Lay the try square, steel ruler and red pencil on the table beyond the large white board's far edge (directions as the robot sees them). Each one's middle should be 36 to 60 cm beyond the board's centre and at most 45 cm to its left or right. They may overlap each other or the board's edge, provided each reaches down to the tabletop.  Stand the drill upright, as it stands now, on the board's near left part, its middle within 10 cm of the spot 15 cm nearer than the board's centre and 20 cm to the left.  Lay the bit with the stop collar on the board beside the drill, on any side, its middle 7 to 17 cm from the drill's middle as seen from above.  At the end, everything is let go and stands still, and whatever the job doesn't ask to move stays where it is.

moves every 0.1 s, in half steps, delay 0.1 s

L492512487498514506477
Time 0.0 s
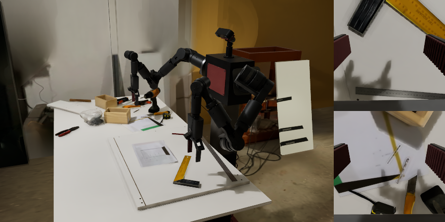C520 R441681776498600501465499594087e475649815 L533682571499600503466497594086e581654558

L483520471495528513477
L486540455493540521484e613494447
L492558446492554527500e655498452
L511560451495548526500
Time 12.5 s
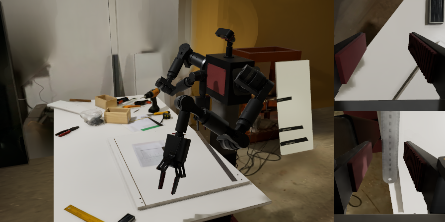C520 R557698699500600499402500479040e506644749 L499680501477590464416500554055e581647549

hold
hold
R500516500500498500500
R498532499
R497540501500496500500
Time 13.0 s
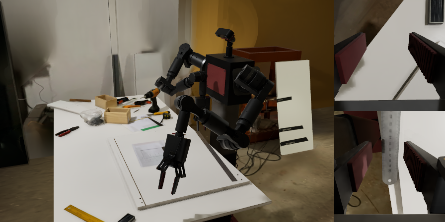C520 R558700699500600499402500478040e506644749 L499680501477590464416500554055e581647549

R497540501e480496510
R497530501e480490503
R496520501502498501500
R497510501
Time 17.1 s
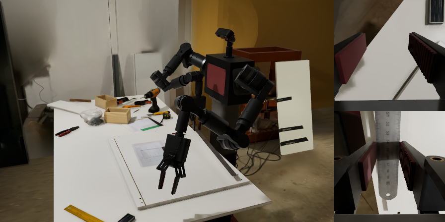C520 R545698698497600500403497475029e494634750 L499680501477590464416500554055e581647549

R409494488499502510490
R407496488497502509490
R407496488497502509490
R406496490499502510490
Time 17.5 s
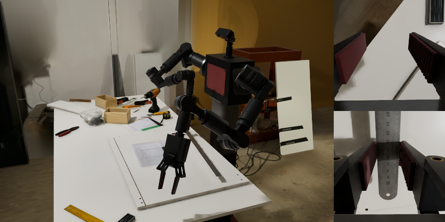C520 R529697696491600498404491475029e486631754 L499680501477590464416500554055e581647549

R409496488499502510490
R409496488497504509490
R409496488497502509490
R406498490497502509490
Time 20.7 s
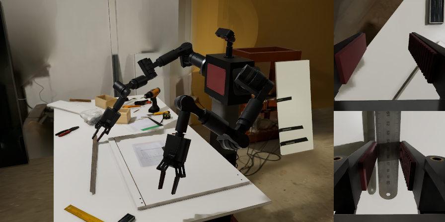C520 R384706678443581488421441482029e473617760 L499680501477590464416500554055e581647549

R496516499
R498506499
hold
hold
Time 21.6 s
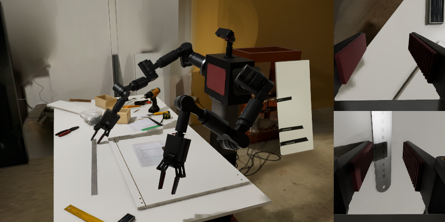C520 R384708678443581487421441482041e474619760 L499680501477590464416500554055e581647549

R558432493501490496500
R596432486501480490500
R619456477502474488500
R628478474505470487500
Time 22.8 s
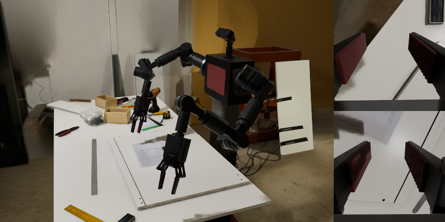C520 R454690671477594477434467432043e469620770 L499680501477590464416500554055e581647549

R634512552515464488500
R630514559517464489500
R627516567516466491500e515532501
R625518572515466493500e517536500
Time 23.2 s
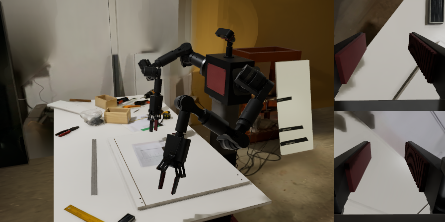C520 R485693683491598485455482413043e470623770 L499680501477590464416500554055e581647549

R624522576515466493500
R620520579517466493500
R605520574517470495500
R590518564514476497500
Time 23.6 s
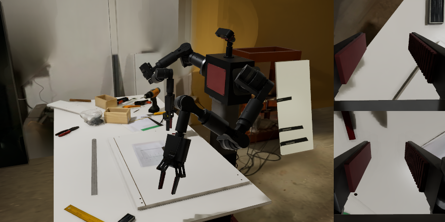C520 R506696695498600493473493404043e473628769 L499680501477590464416500554055e581647549

R563514550509482499500
R544510537504488499500
R524506523503494499500
R508502513
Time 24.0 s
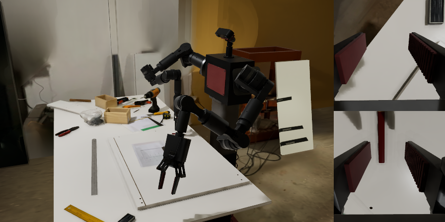C520 R518698703500600499484499401043e475630767 L499680501477590464416500554055e581647549

R503502510
R504502508
R503502510
R503502510
R502502505
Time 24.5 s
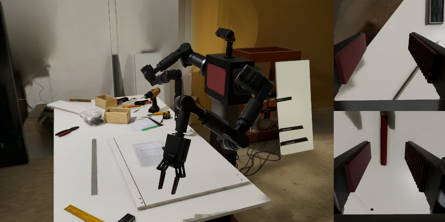C520 R519698703500600499485499401043e476630767 L499680501477590464416500554055e581647549

hold
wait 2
R496516505500502500487
R495532509500504500487
R497540508502504501491
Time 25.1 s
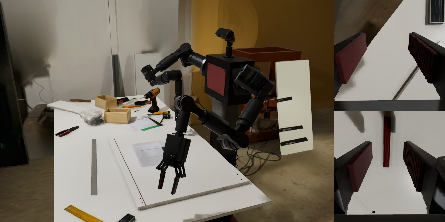C520 R519700705501600499485499401034e476631768 L499680501477590464416500554055e581647549

R499540504
R499530502
R499522502
R500510500
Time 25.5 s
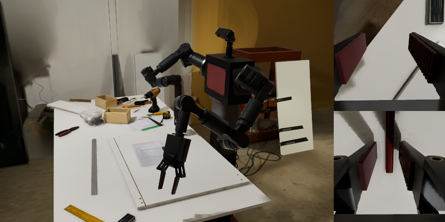C520 R518707705500600500483500401028e476634770 L499680501477590464416500554055e581647549

hold
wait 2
R500502500
R500504500
R500506500
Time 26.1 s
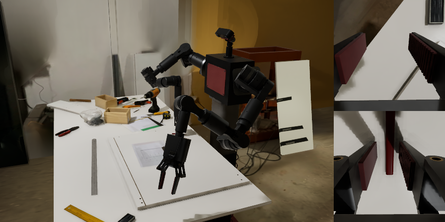C520 R518708705500600500483500401028e476635771 L499680501477590464416500554055e581647549

R500506500
R500506500
R500506500
R500504500
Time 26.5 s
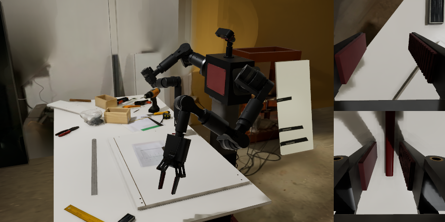C520 R518709705500600500483500401028e476635771 L499680501477590464416500554055e581647549

R500504500
R500500500
hold
hold
R499498502
R499496502
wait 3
R500500500500500500482
R500500500500500500482
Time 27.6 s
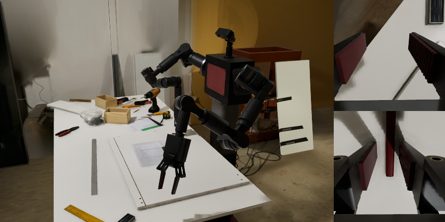C520 R518709706500600500483500401025e476635771 L499680501477590464416500554055e581647549

R500500500500500500488
hold
hold
hold
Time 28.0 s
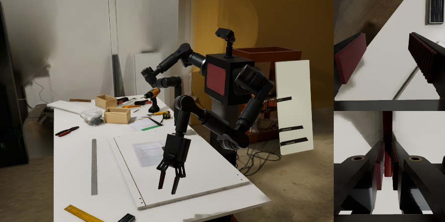C520 R518709705500600500483500401008e476635771 L499680501477590464416500554055e581647549

R500492500
R500482500
R501466498
R501454498
R499458497
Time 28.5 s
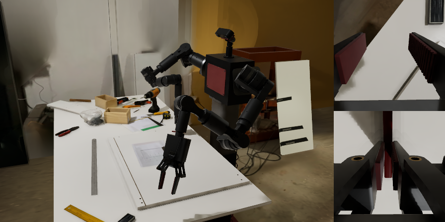C520 R518704706500600501483501401008e476633770 L499680501477590464416500554055e581647549

R499466497
R500482500
R500496500
hold
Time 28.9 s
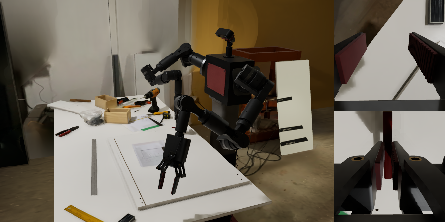C520 R518699706500600500484500401008e475631768 L499680501477590464416500554055e581647549

hold
hold
hold
hold
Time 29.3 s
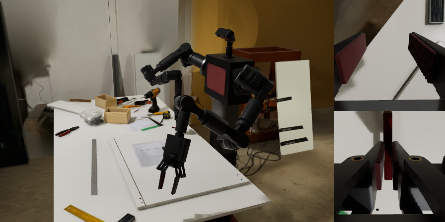C520 R518699706500600500484500401008e475631768 L499680501477590464416500554055e581647549

hold
hold
hold
hold
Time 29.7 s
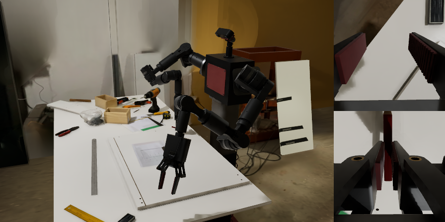C520 R518699706500600500484500401008e475631768 L499680501477590464416500554055e581647549

hold
hold
hold
hold
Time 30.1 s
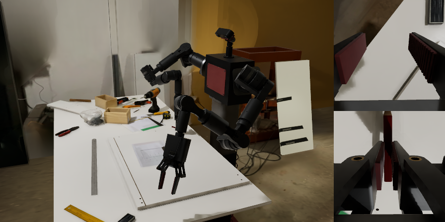C520 R518699706500600500484500401008e475631768 L499680501477590464416500554055e581647549

hold
hold
hold
hold
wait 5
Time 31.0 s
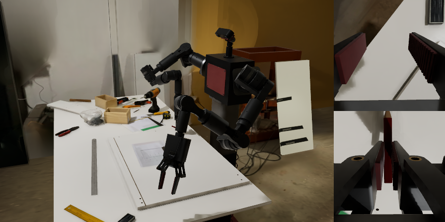C520 R518699706500600500484500401008e475631768 L499680501477590464416500554055e581647549

hold
hold
hold
hold
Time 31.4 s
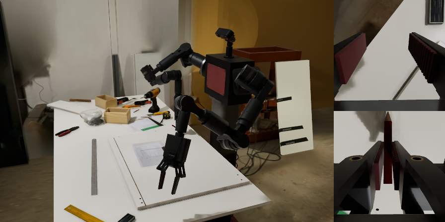C520 R518699706500600500484500401010e475630768 L499680501477590464416500554055e581647549

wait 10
R476486489497502501500
R452474479496504501500
R419480452489514502500
R395490431483522505500
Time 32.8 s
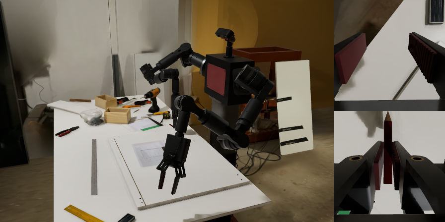C520 R512696702499600498481497402010e473628769 L499680501477590464416500554055e581647549

R387494423483524505500
R385496423481524506500
R385498425481524506500
R385498425483524507500e501506503
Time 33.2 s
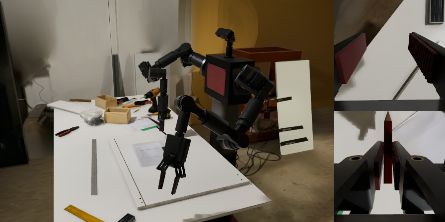C520 R489695686494599485466484408010e470626773 L499680501477590464416500554055e581647549

R382498432482524508500e504510499
R381498436481524510500
R376500449481524510500
R373502459481524510500
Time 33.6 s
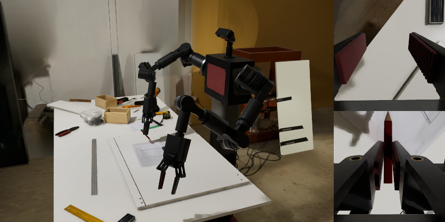C520 R463694671484595473452469418010e470627773 L499680501477590464416500554055e581647549

R366504471483524511500
R365506479485524512500
R363508491485524514500
R364508500485524514500e504518512
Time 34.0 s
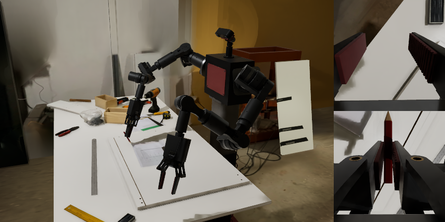C520 R435695665470589465442454432010e469628776 L499680501477590464416500554055e581647549

R364510513486524514500e504518512
R365512520486524514500
R366512524488522515500
R367512527491522514500
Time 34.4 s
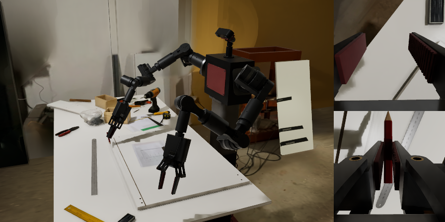C520 R406697667455581462438441448010e469630778 L499680501477590464416500554055e581647549

R367512527491522514500
R367512527490522516500
R390526518492518512500
R411540511495512509500
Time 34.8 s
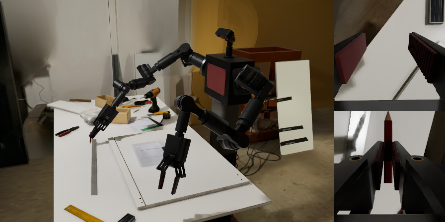C520 R378700673440572465438431463010e470630776 L499680501477590464416500554055e581647549

R444544503496506505500
R467544499
R482532498
R492522497
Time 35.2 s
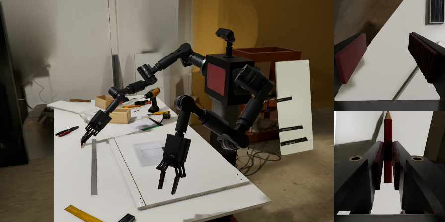C520 R365708674436569466439428467010e473628767 L499680501477590464416500554055e581647549

R497510497
hold
hold
hold
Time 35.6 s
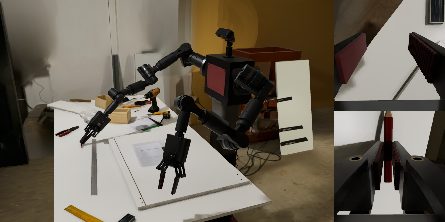C520 R365709673436569466439428467010e474627765 L499680501477590464416500554055e581647549

hold
R511476506502502501540
R519448511502502501540
R527422544510506497540
R534404572517514495540
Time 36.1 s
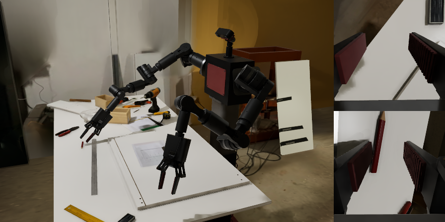C520 R370701677437572470436430468052e471626771 L499680501477590464416500554055e581647549

R535408593524522494534
R535414604527528490522
R534418606528530487508
R536420602526530486500
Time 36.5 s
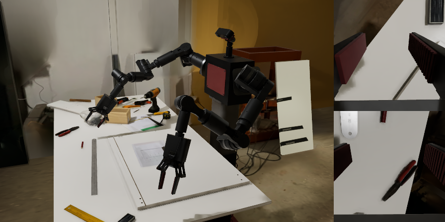C520 R378683699440580497424443469085e466619775 L499680501477590464416500554055e581647549

R541424604522532485500
R547428606522532485500
R555436607521532484500
R561444607519532483500
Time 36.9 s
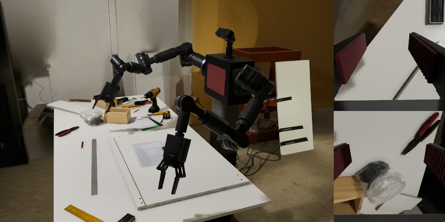C520 R389669722453585524412457480085e464608772 L499680501477590464416500554055e581647549

R565452608519530483500
R570458608517530483500
R575462605514528484500e489498524
R577466604514528484500e489506532
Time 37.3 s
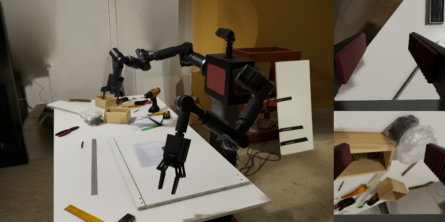C520 R404660745472585544404471495085e462604775 L499680501477590464416500554055e581647549

R580474603514528484500
R584476604512528485500
R586478605512528485500
R586480603512526485500
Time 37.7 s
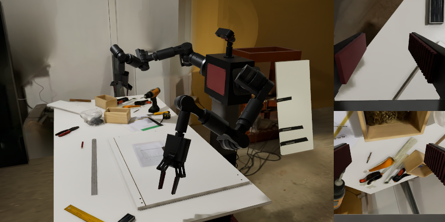C520 R422655767493582556403482514085e459606785 L499680501477590464416500554055e581647549

R587484601510526484500
R586484603508526484500
R586484603508528484500e484444615
R589480606509524480500
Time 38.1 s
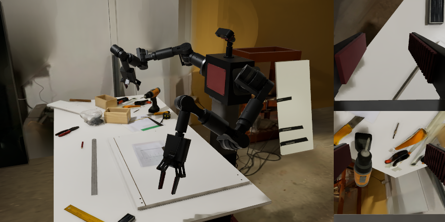C520 R442652788515578560406491534085e456606803 L499680501477590464416500554055e581647549

R587488608509524482500
R587500608508524484500
R568526590506516489500
R549546571503508492500e520480586
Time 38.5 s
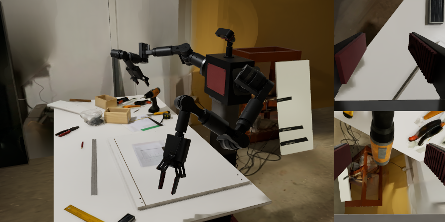C520 R459652809532573561413498549085e457600824 L499680501477590464416500554055e581647549

R532544548e516470561
R518534534
R507518515
R502504505
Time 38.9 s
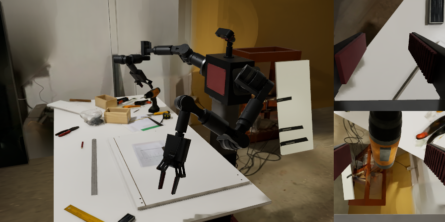C520 R463659815535572560413500550085e460598834 L499680501477590464416500554055e581647549

hold
hold
R512514515500504500500
R525528532500508500500
R537544551500510500500
